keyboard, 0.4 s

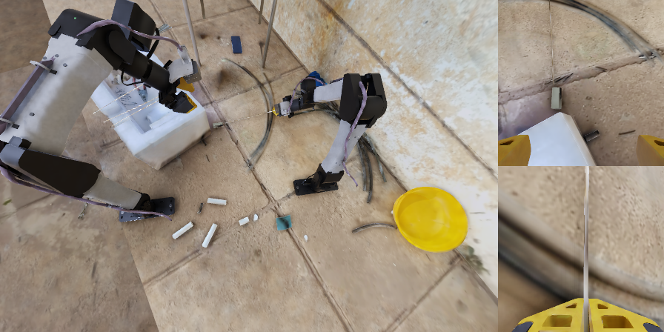R 195 686 528, -76 63 15, -31 -56 77, 1. L -141 420 355, 60 79 14, 23 0 -97, 61. Camera 702, 8 95 31, 100 -9 0

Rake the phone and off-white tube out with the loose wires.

R> d14 s51 e2 x1
